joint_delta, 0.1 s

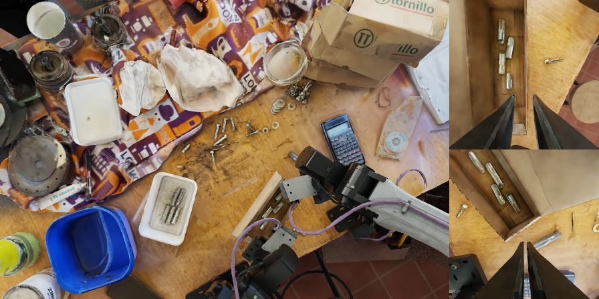R joints 28 64 33 -51 -11 -51, 143 -118 73, 3 22 -97, 98 -18 -1, 5. L joints -75 51 20 -37 0 -9, 49 48 56, 10 -37 -92, -92 -40 6, 26. Camera 302 45 948, 3 -2 -100, -51 -86 0

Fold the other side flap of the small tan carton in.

R500500500500500500499 L499500499503503503501
